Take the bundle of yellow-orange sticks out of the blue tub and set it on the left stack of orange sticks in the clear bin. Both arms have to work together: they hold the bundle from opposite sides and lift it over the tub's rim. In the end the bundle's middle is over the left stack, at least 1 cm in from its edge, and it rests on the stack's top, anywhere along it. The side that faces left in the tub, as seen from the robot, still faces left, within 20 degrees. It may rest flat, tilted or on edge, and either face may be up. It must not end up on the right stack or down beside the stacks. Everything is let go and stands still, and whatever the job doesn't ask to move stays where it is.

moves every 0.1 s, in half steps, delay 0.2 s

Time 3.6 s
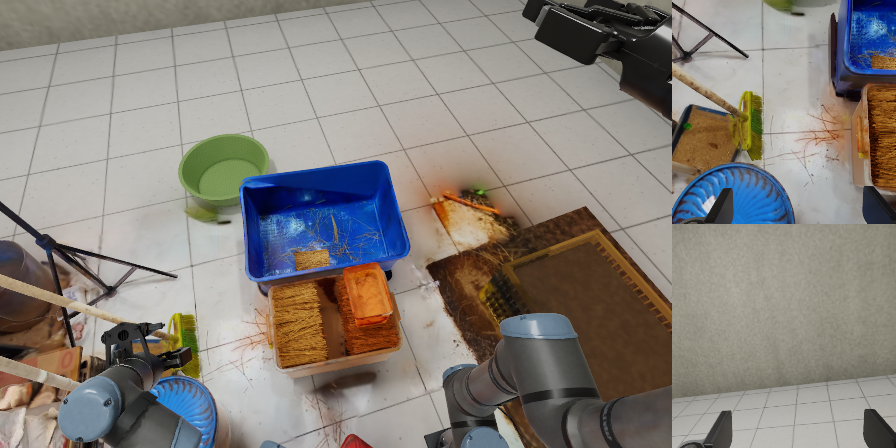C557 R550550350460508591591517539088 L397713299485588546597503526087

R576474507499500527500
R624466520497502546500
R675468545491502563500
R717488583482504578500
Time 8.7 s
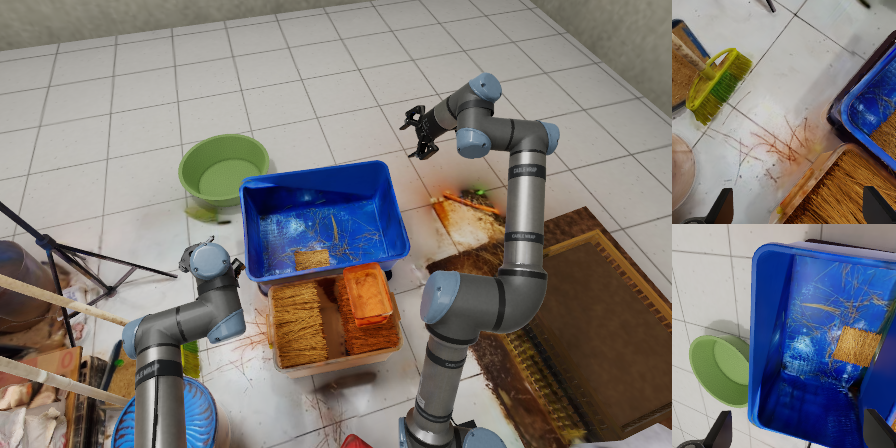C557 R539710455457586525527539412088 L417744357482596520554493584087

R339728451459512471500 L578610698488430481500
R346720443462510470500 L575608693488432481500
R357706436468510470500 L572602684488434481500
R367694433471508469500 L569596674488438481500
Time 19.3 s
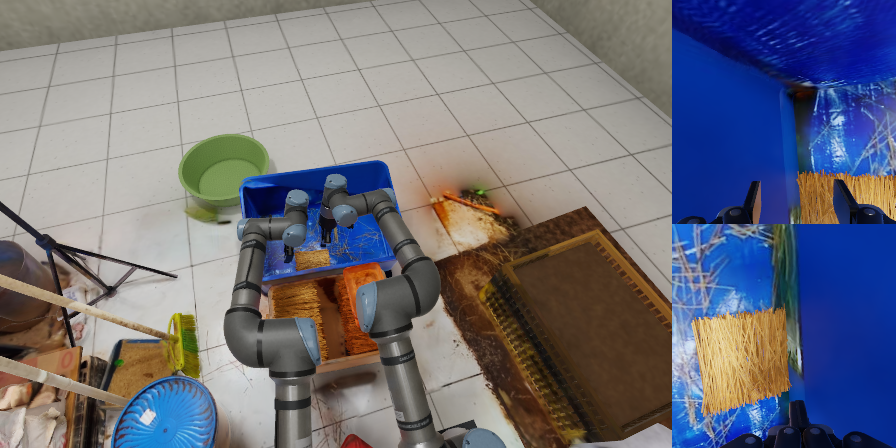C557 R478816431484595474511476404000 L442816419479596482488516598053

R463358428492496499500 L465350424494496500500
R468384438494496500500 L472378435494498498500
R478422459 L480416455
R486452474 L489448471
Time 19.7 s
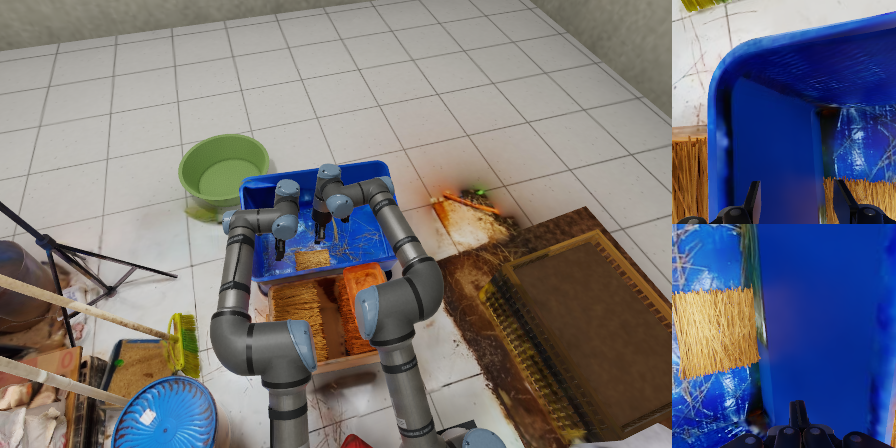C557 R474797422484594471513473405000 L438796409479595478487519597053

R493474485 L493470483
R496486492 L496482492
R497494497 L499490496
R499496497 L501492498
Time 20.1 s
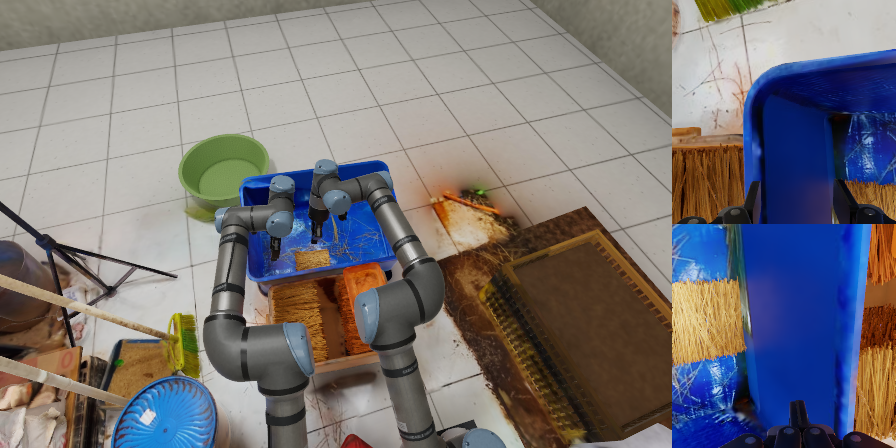C557 R472791419484594470514472405000 L436791406480595477487520597053

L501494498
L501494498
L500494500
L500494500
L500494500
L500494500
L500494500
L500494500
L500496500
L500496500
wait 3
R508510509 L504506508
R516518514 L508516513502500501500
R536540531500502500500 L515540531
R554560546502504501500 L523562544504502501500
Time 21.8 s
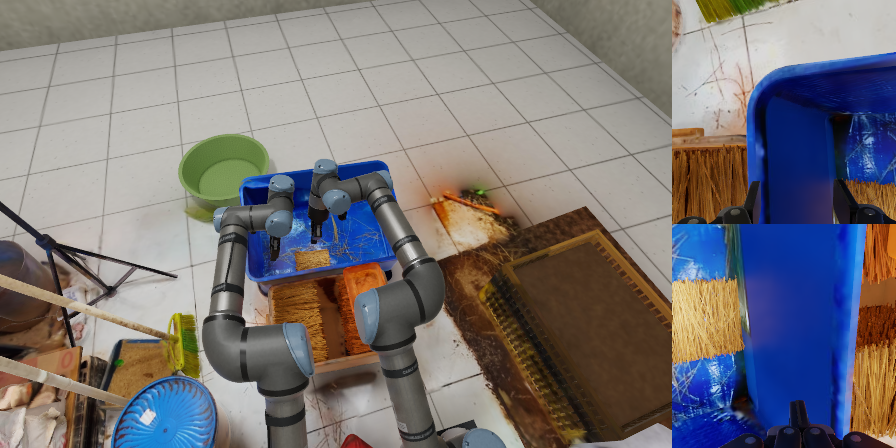C557 R472791419484594470514471405000 L436790406480595477487520597053

R570586562 L530588559506504502500
R583604571502506501500 L535606571506506502500
R586620576502506501500 L535622576506506502500
R588630577501506503500 L537632578506506500500
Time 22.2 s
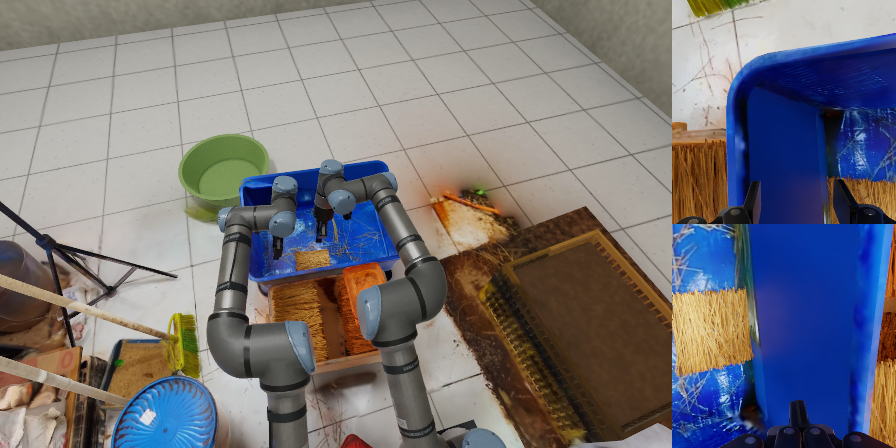C557 R478798425484594471512472405000 L439797412479596479488518598053

R574634568501506503500 L530636567504504499500
R560636559 L524638559
R539640545 L517642544
R522642533 L510644533
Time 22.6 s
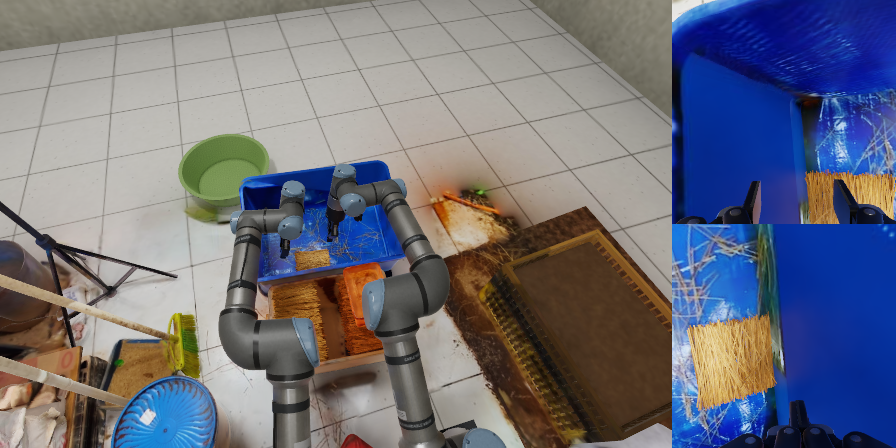C557 R488813434482594472510473404000 L442812420479596482490516598053

R511652525 L505654523
R504660518 L502664518
R501668515 L502670513
R500672513 L501674511
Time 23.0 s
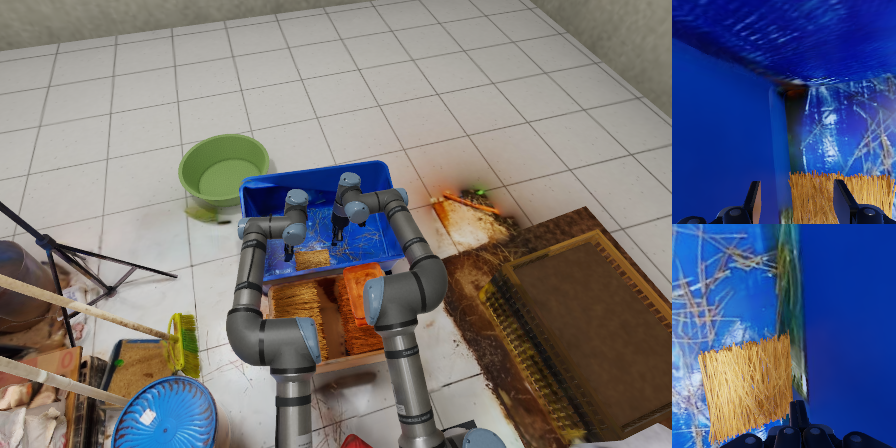C557 R490830437482594472510473404000 L443829424479596483490516598053

R499664510 L501664509
R499654510 L500654506
R499626508 L501626504
R500600506 L501602504
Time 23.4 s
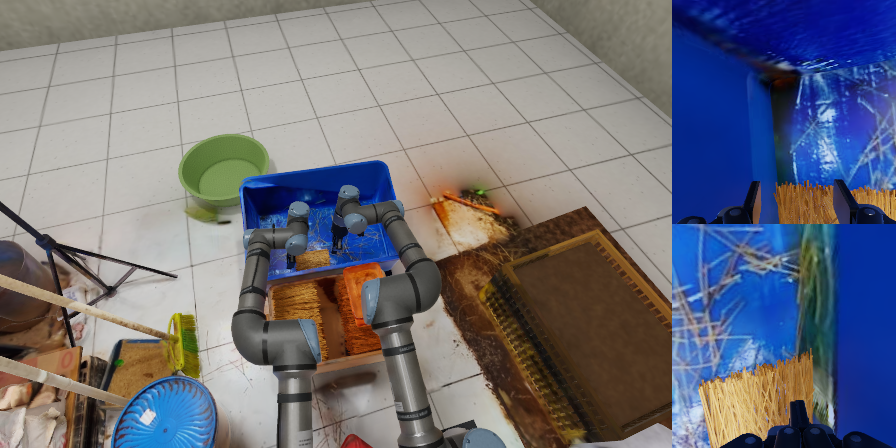C557 R490849439482594472510473404000 L443849426479596483490516598053

R501568503 L501570503
R501544503 L502544501
R502526501 L501526498
R502514501 L501516498
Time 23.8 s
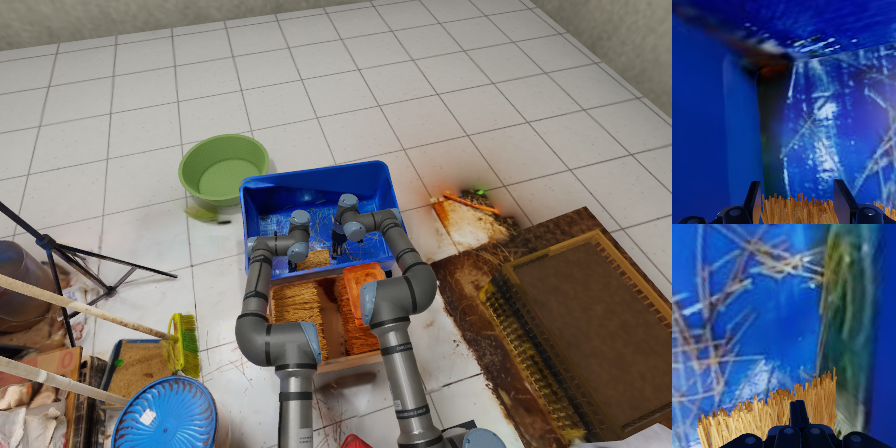C557 R490860440482594472510473404000 L443860427479596483490516598053

R500510500 L501512498
R500506500 L501510498
R500506500 L501510498
R500504500 L501508498
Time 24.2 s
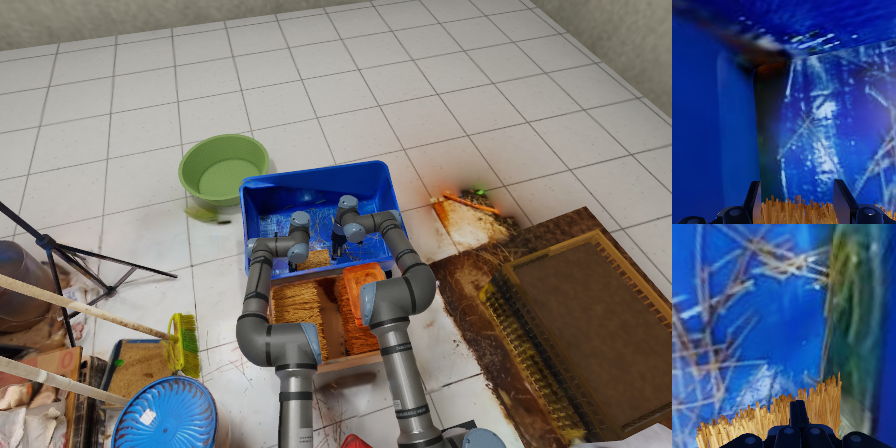C557 R490861440482594472510473404000 L443861427479596483490515598053

R502504501 L501506498
R502504501 L501506498
L501506496
L501506496
L501506498
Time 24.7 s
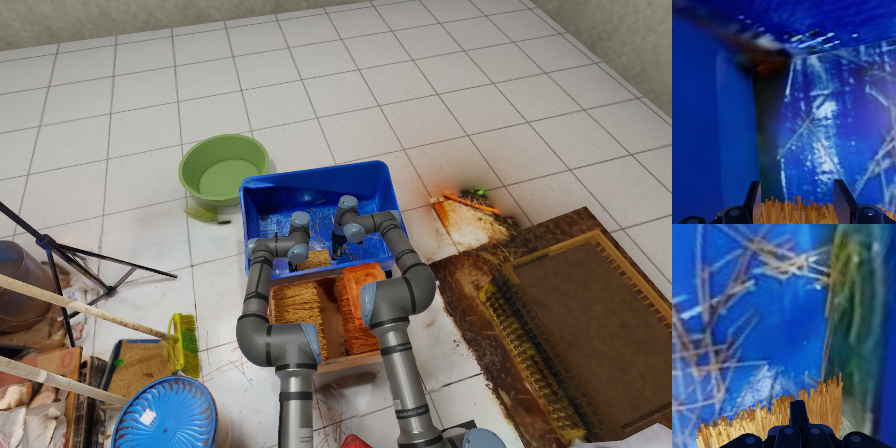C557 R490862440482594472510473404000 L443861427479596483490515598053

L501506498
L501504498
L501504498
L501506498
L501506498
R499510497 L503516497
R499522496503500499500 L506526496
R500540494503500497500 L508542494
R501556492506500496500 L510554495
R501558492 L510556495
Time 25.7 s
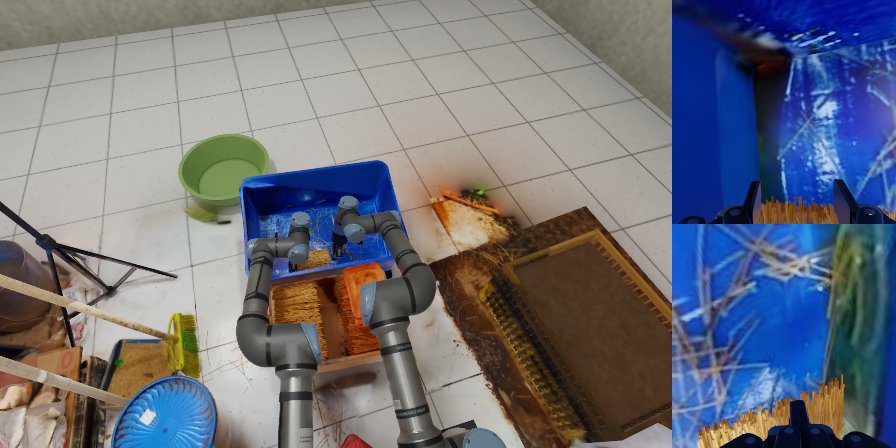C557 R490863440482594472510474404000 L443862426479596483490516598053

R500554494 L510552497
R500544494 L507544498
R499534496 L505536498
R499526497 L505528498
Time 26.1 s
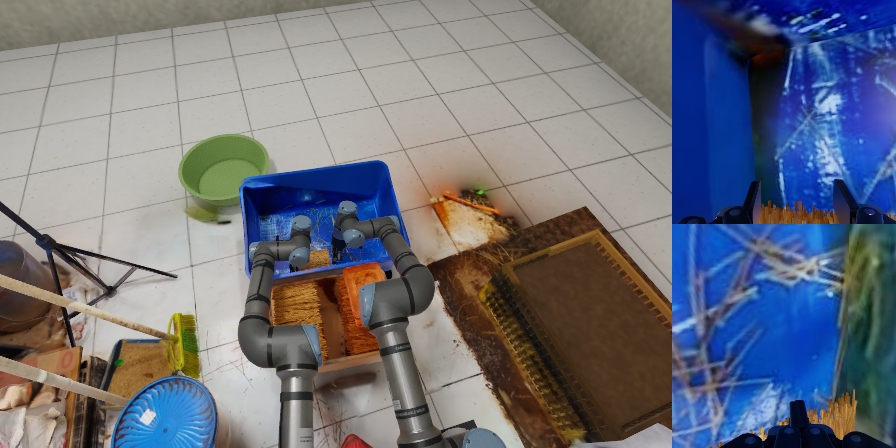C557 R490870439483595474509476403000 L444868426479596483490516598053

R499518497 L505522498
R499512497 L503516497
R498506499 L503512499
R498504499 L503510499
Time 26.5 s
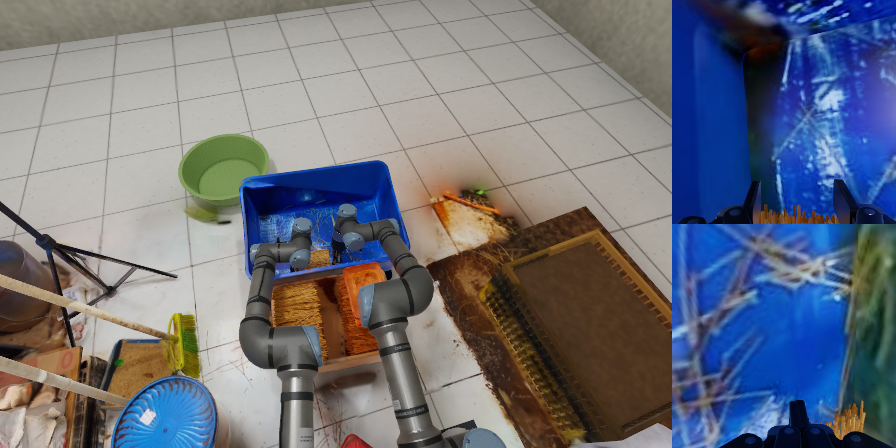C557 R491872439483595474509476403000 L444871426479596483490516598053

L503508499
L503508497
L503508497
L503506497
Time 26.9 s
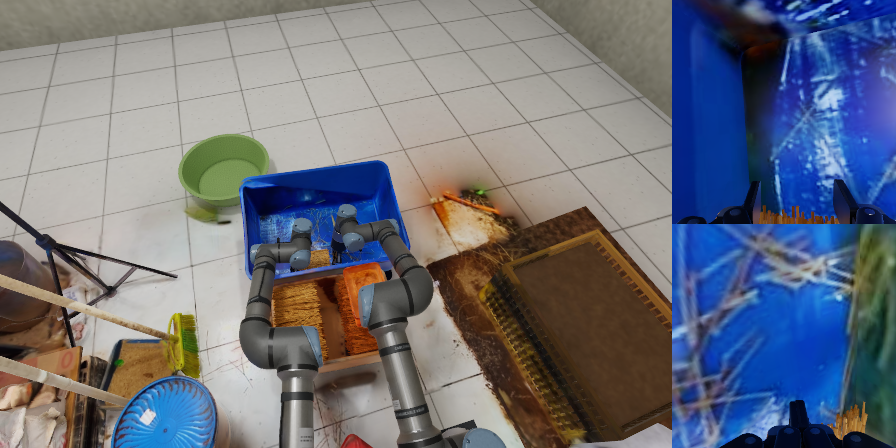C557 R490873439483595474509476403000 L444871426479596483490515598053

L503506497
L503504499
L503504499
L503504499
L503504499
L501504498
L501504498
hold
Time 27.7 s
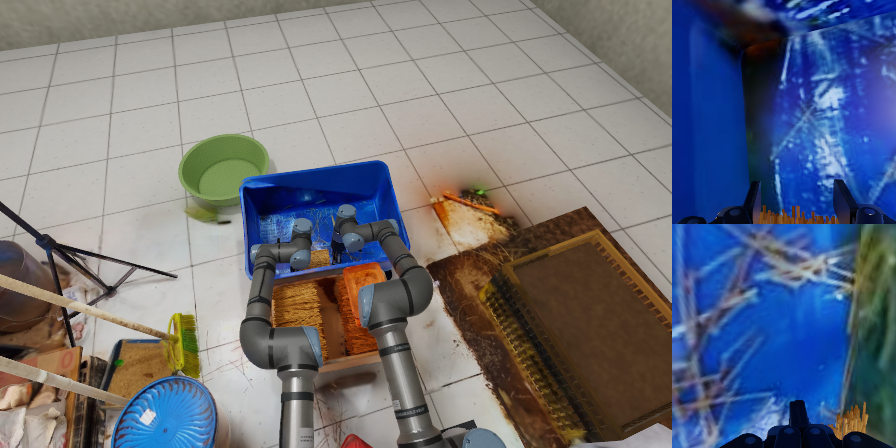C557 R490873439483595474509476403000 L444871426479596483490516598053

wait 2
R497500501 L503502499
R494500500 L506502500
R487500500 L513502500
R480502497 L517502500
R474502495 L520500503
R470502494 L523500501
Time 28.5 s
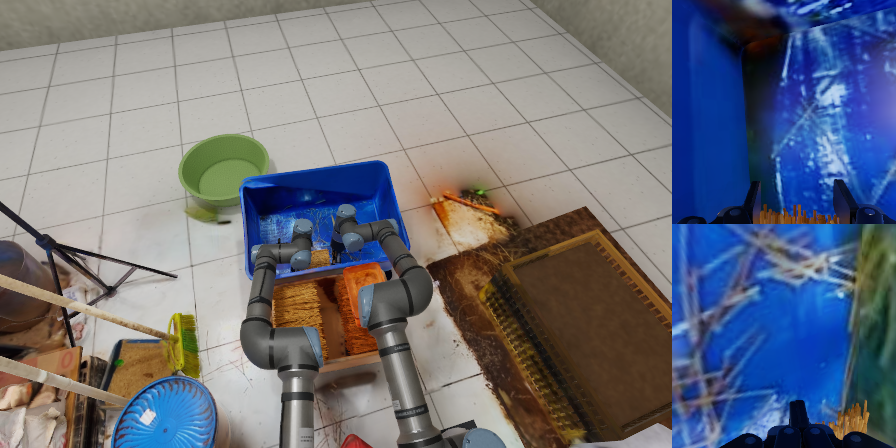C557 R489873439483595475509476403000 L445872426479596482490516598053

R472502495 L520500503
R476502496 L518500502
R482502496 L515500501
R482502496 L515500501
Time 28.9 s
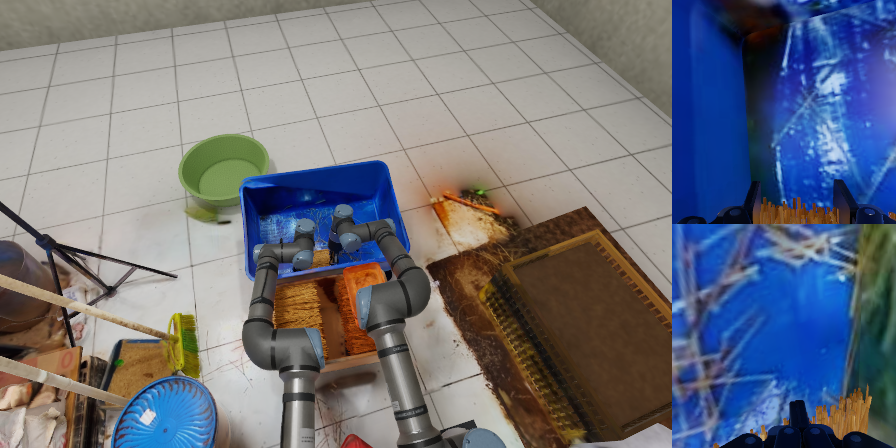C557 R487873439484595475509476403000 L447872426479596482490516598053

R485502495 L515500501
R487502495 L513500500
R487502494 L513502500
R487502494 L513502498
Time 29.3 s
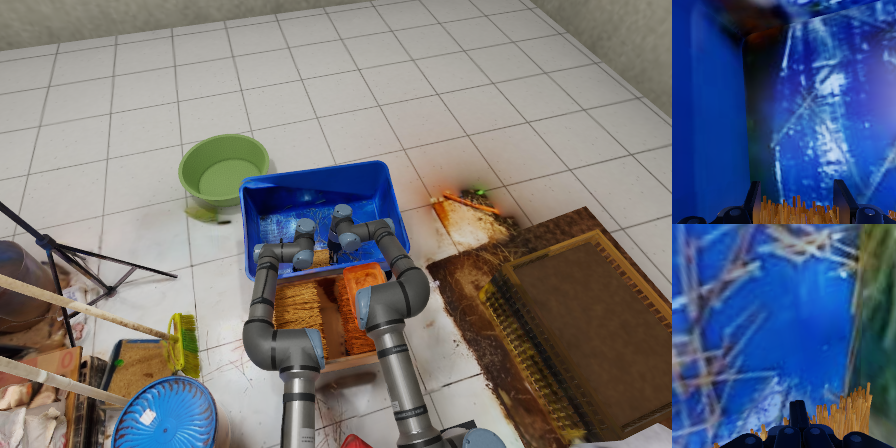C557 R487873439484595475509476403000 L447872426478596482489516598053

R487502494 L513502498
R487502494 L513502498
R487502494 L513502498
R487502494 L513500498
R487502494 L513500500
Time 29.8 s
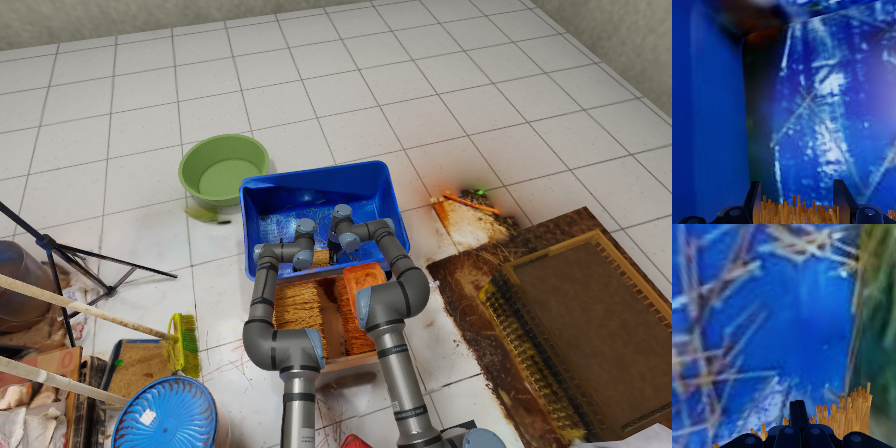C557 R487873439484595475509476403000 L447872426478596482489516598053

R487502494 L513500500
R487502494 L513500500
R485498495 L515496499
R485492495 L517492500
R485482495 L517482500
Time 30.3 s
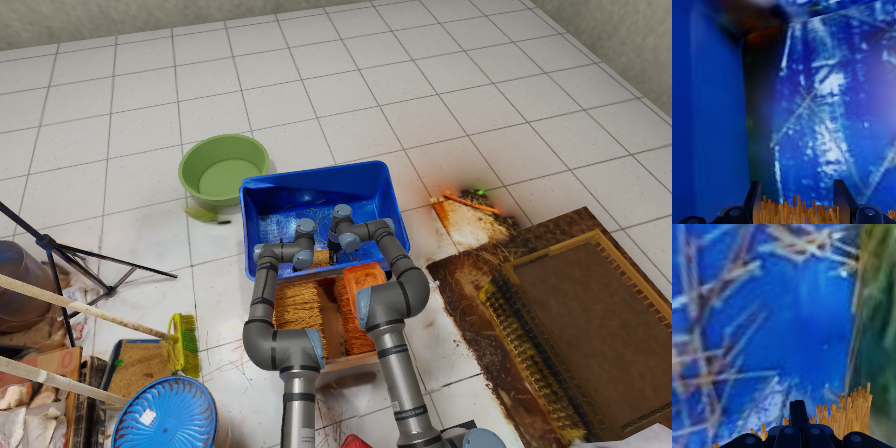C557 R487873439484595475509476403000 L447872426478596482489516598053

R485472495 L517472500
R485462495 L516460501
R484454497 L516454503
R485458495 L516458501
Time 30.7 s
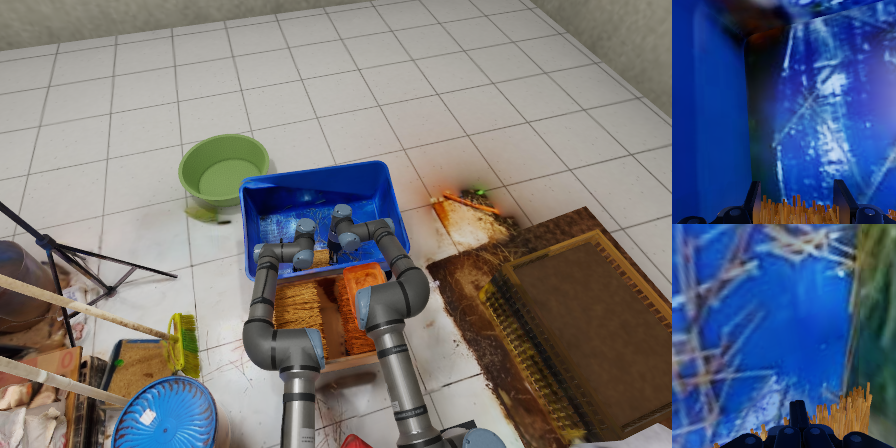C557 R486872439484595474509475403000 L447871426478596482489516598053

R485462495 L516462501
R485472495 L516472501
R485480495 L516480501
R485486495 L516486501
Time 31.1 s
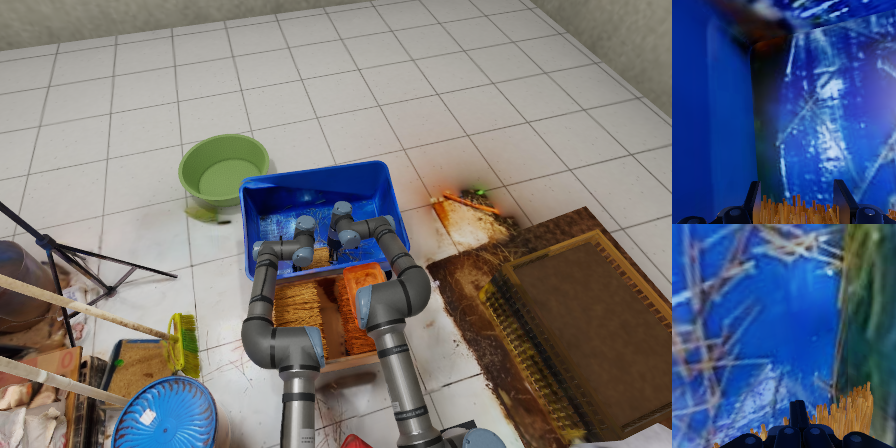C557 R486867439484595474509476403000 L447867426478596482489516598053

R485490495 L516490501
R485492495 L516492501
R484494497 L516492501
R484494497 L516492501
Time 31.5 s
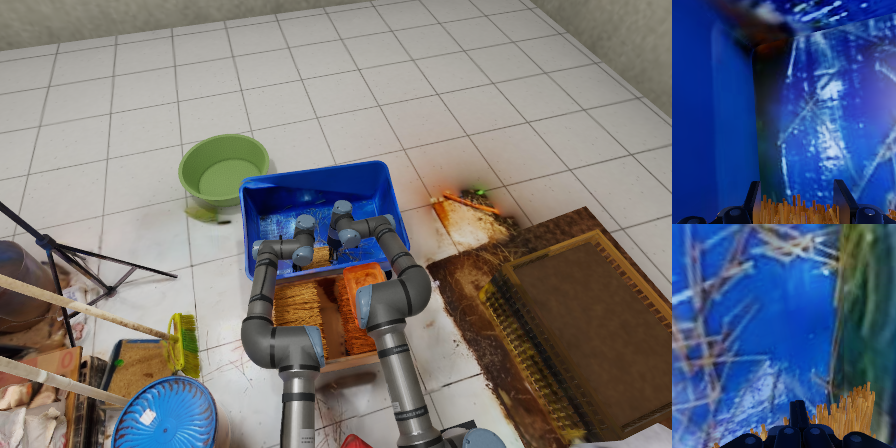C557 R487866439484595474509475403000 L447865426478596482489516598053

R484494497 L516492503
R484494497 L516492503
R484494497 L516494503
R484496497 L516494503
R485496495 L516496501
R485496495 L516498501
R485496495 L516498501
R485496495 L516498501
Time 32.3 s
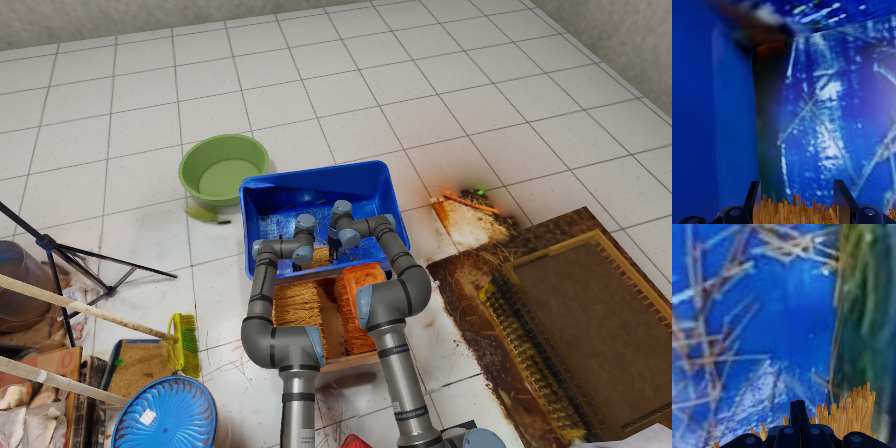C557 R487866439484595474509475403000 L447865426478596482489516598053

R483488494 L515490501
R483478494 L513480498
R482456492 L511458498
R478434490 L510436497
R474408489 L506412494
R473390486 L503392491
R470372483501498503500 L500374487
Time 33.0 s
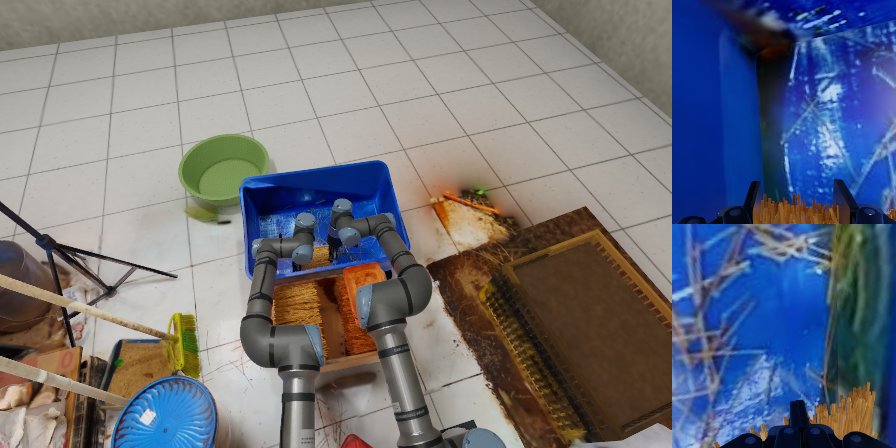C557 R486862438484595474508475403000 L447860426478596482489516598053

R467360480 L499362485
R465352479 L496354482
R464348477501496503500 L495350479
R461348472 L493350477500500500500
